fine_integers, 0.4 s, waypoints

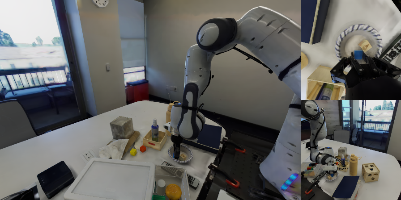R 436 -30 14, -2 1 -100, -55 83 2, 41. Camera 163 539 625, 60 -72 -36, -77 -63 -2
43622,-3031,1396,9067,-29951,-224,4066

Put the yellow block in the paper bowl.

43590,-3171,1700,9097,-30000,-214,3973
